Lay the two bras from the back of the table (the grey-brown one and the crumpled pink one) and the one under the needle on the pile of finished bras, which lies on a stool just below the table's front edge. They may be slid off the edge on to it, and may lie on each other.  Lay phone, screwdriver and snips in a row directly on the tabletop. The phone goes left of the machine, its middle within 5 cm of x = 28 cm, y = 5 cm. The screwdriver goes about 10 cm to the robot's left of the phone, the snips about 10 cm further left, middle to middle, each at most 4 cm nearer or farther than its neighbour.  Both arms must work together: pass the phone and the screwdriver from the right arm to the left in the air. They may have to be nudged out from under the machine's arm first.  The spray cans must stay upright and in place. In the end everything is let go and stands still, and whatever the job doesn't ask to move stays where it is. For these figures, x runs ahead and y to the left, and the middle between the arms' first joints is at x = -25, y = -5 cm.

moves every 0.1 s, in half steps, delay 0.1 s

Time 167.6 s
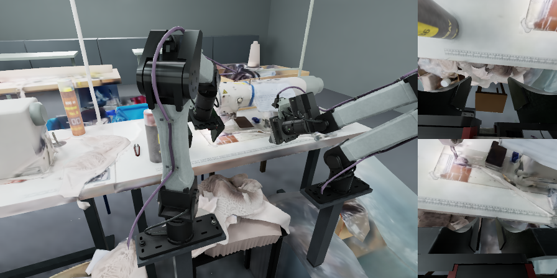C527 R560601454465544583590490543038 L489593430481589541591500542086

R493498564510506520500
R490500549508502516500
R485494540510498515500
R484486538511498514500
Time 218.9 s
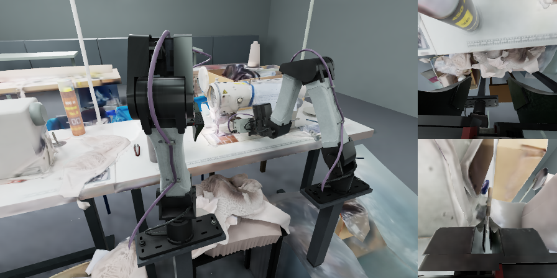C527 R559605503500527596493404527005 L473583415490592539597499526086

R500518538
R498518534
R498518523
R498516515
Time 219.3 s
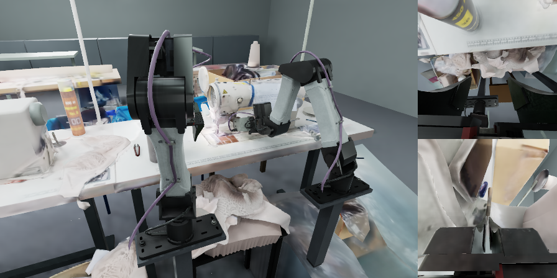C527 R560606509500526596492404526005 L473583415490592539597499526086

R497520511497500502496
R497526511494502506496
R496532509492502510496
R496538509490502511496
R498540508490504514496
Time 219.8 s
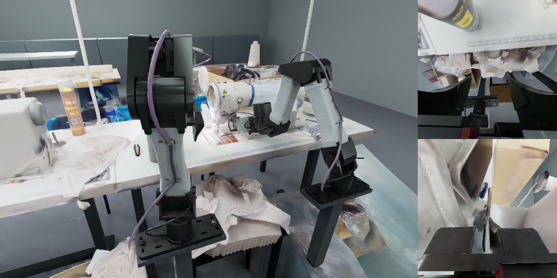C527 R559606509499527596493404527005 L473583415490592539597499526086

R498542508490504514496
R499544506488504515496
R500540507489504512496
R500536507491504508496
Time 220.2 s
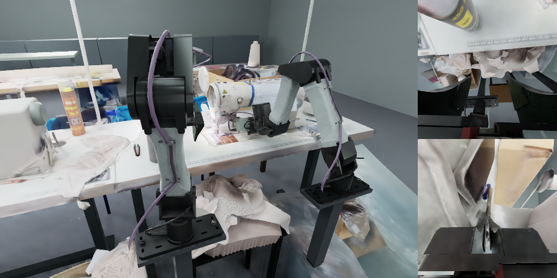C527 R559608509498529596496404529005 L473583415490592539597499526086

R503530508492504505496
R503528508493504504496
R501528506493504504496
R503528508493502504496
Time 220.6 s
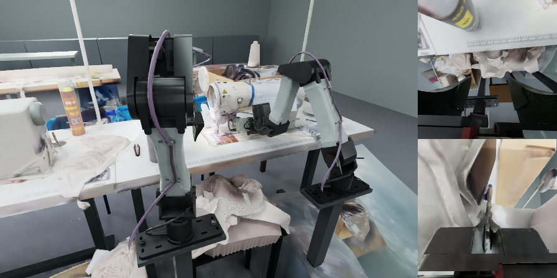C527 R559609509498530595499405530005 L473583415490592539597499526086

R503524505495502503496
R504518500
R501514497
R499508498
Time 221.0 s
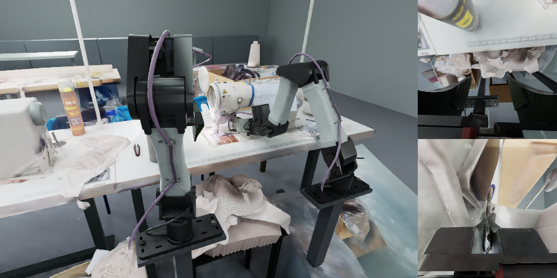C527 R559612510499531595501405532005 L473583415490592539597499526086

R499504498
hold
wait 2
R495500508499492498496
R492500517500486500496
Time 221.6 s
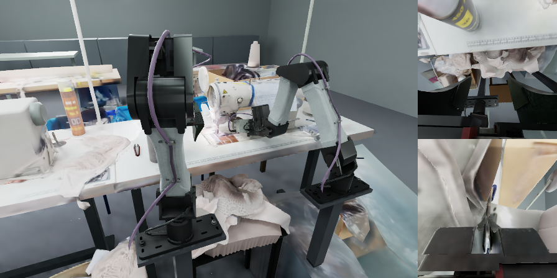C527 R559612510498532595501405532005 L473583415490592539597499526086

R488498526502478499496
R484498531502474499496
R474496523502472496496
R464496511502474496496
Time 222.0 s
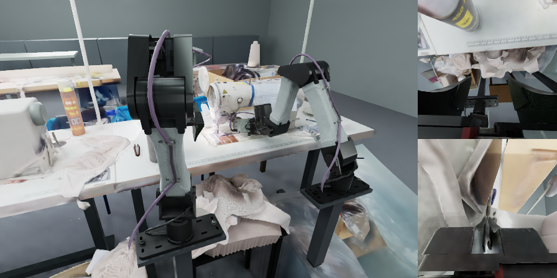C527 R559613514491533594500406533005 L473583415490592539597499526086

R459496495502478496496
R458496486503482498496
R459496476503486498496
R451496467503484498496
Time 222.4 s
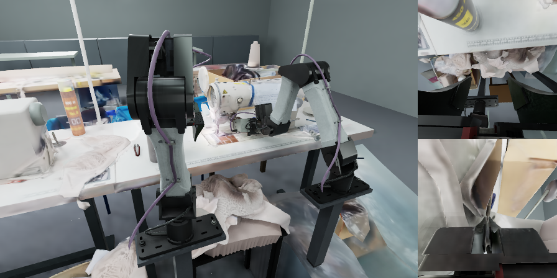C527 R557613515486533593498406533005 L473583415490592539597499526086

R447496457503484498496
R451498453502486499497
R456496452502490499500
R462498451502494499500
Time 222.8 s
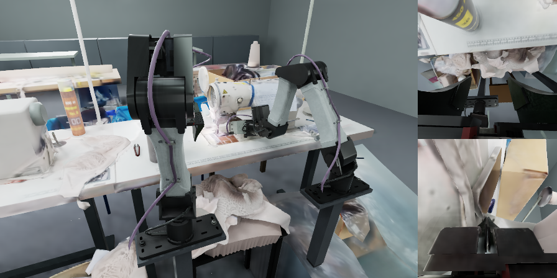C527 R550613511481532593495405532000 L473583415490592539597499526086

R470498453
R500500500
R500500500
hold
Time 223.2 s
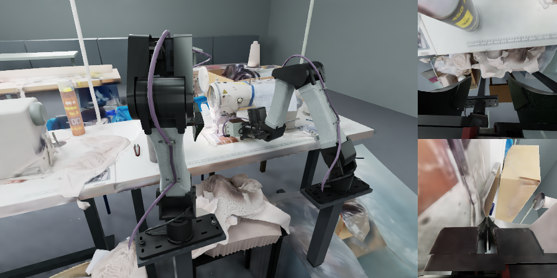C527 R545613507479531593494405531000 L473583415490592539597499526086

R498500497
R499500498
hold
R503496489
R507492481
R515486467499502503500
R520478450
R521474435495504515500
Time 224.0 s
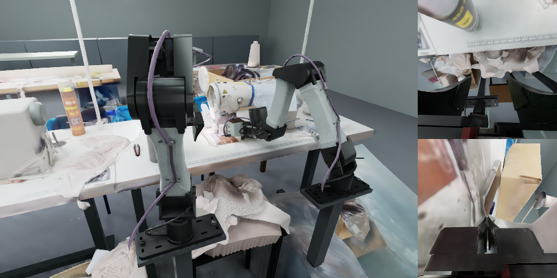C527 R547613505479533592494406532000 L473583415490592539597499526086

R514462432495506527500
R512454429492512540500
R513460423486516546500
R515472422483518548500
